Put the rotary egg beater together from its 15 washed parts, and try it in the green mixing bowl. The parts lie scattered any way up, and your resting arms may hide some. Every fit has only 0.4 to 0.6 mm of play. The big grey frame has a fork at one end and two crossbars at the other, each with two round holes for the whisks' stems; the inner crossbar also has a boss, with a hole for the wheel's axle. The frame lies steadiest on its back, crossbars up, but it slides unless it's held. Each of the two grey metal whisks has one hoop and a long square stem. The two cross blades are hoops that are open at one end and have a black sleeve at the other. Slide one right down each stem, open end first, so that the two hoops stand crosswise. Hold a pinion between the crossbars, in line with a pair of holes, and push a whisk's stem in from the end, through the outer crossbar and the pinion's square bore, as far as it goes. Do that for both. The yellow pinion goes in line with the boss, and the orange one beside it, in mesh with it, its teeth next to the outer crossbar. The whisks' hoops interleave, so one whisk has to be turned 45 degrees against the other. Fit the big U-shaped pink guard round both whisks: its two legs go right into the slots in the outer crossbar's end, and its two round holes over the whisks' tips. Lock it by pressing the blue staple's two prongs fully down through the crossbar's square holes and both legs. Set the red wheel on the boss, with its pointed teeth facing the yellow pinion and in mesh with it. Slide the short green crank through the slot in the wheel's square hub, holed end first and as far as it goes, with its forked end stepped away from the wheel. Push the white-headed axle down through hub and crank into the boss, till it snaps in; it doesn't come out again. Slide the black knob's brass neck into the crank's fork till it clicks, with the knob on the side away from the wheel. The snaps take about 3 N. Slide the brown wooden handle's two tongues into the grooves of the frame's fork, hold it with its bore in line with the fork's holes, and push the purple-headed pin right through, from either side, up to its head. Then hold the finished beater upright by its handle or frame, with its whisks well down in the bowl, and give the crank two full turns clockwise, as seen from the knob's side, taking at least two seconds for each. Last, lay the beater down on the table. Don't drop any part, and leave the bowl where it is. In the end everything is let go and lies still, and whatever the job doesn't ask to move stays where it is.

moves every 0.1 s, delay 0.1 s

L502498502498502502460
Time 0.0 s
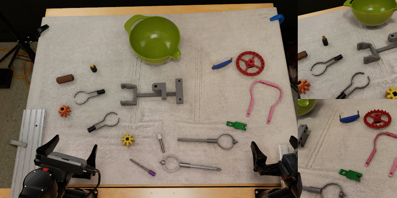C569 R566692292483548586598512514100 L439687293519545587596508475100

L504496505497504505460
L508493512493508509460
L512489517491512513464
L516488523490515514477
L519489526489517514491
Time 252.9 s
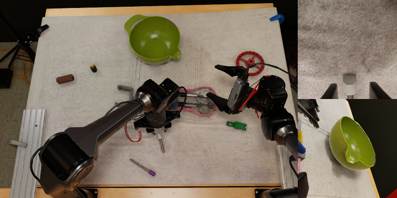C569 R533702342423525559523425561088 L493736312505598482598499522029

L499518495
L499517496
L499514496
L498512497
L498510496
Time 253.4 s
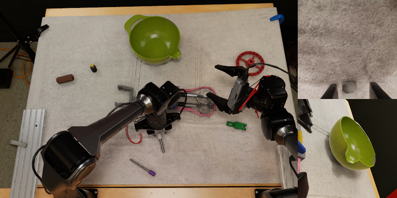C569 R533702342423525559523425561088 L493739311505598482598499522029

L498510496
L498510496
L498509496
L498508497
L499505499
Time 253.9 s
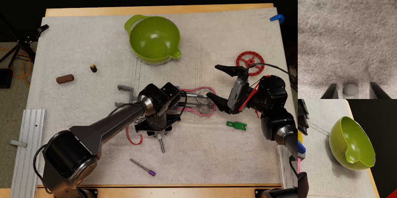C569 R533702342423525559523425561088 L493741311504598482598500522029

L499502500
hold
hold
hold
L500500500500500500471
L500500500500500500471
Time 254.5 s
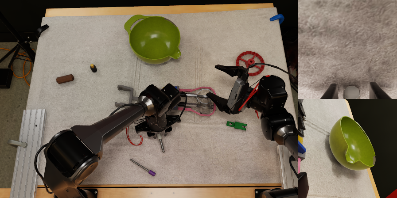C569 R533702342423525559523425561088 L493742310503598481598501522022

L500500500500500500485
L500500500500500500487
L500500500500500500487
L500500500500500500487
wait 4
L500493500
L499486500
L497475501500499500490
L496464503500497500490
L490465507501491499490
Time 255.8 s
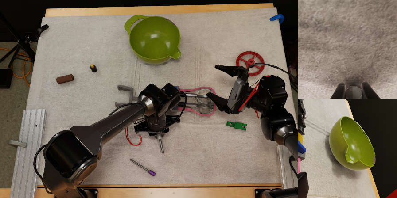C569 R533702342423525559523425561088 L492739310502598480598502522014

L483473509502486499490
L476484511502480499490
L471492512501477499490
L469497511501475499490
L469498512501475499490
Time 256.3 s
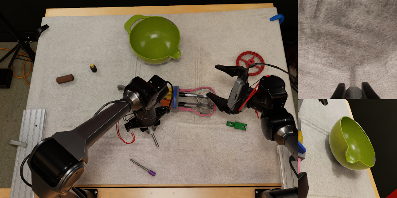C569 R533702342423525559523425561088 L484732313506598482590503543014

L470498513502475499490
L471498513502475499490
L470498513502475499490
L470498513502475498490
L470497514502476498490
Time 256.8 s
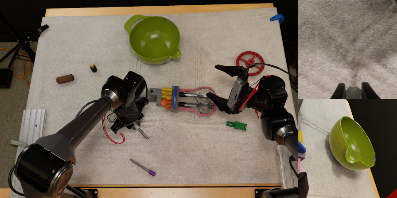C569 R533702342423525559523425561088 L472734318510598485570503571014

L470497514502476499490
L470497513501476499490
L469498513501475499490
L469498512502475498490
L469498512502475498490
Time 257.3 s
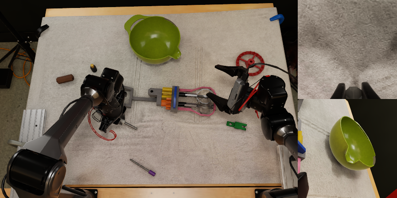C569 R533702342423525559523425561088 L459734323514598490543503590014

L469497513502475499490
L469497513502476499490
L469497513502476499490
L469498512502476498490
L468498513502475498490
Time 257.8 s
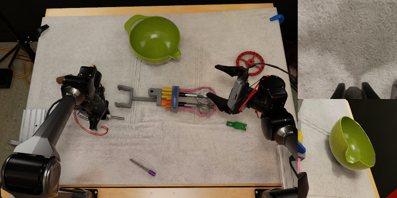C569 R533702342423525559523425561088 L446735328517599496510502599014

L468498512502475499490
L469499512501476499490
L472500511501478499490
L480500509501484499490
L486504508501489499490
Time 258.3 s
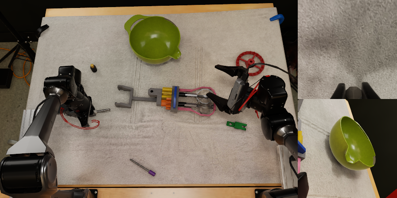C569 R533702342423525559523425561088 L434736332517598502477502597014

L490507507501492499490
L492509507501494499490
L493509505501495499490
L495507503500496499490
L496507501
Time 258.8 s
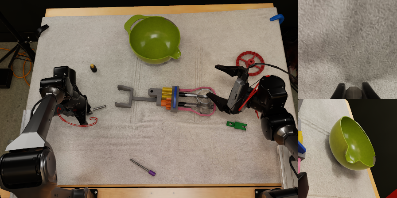C569 R533702342423525559523425561088 L430739334517598505468501595014

L498507501
L498509500
L498509500
L498506500
L499503500
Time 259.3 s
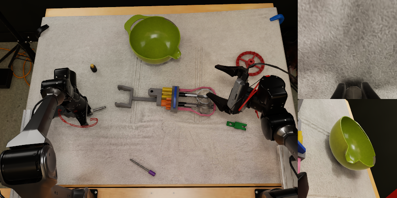C569 R533702342423525559523425561088 L430742334517598505467501594014

hold
hold
hold
hold
hold
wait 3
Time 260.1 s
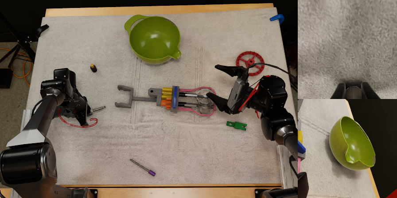C569 R533702342423525559523425561088 L429742335517598505466501594014

hold
R503502503497503500460 L501500500500500500514
R506503505495505500460 L501500500500501500514
R512506510490510501464 L501500500500501500511
R517508513487514501484
R521509516484517501494 L499495500
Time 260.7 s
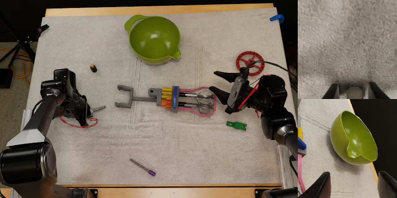C569 R535703344426528562526428565042 L429742334517598505466501594027

R522510517482518501500 L498491500
R522511517482519501500 L496481499
R522512517482519501500 L495472499
R523514517481519501500 L496465501503503501500
R524515517481519501500 L497464502505506501500
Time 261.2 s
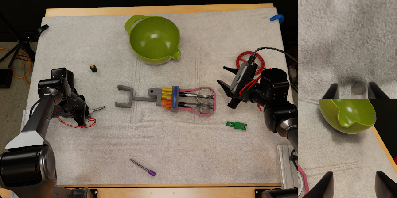C569 R543706350442542569543444571039 L428739333517598503466503594027

R524516516481519501500 L500470501506511502500
R523516516481519501500 L503475501507514502500
R523516516481519501500 L504479501508516503500
R523515516481519501500 L504481502509518503500
R524515515481519501500 L505482501509519504500
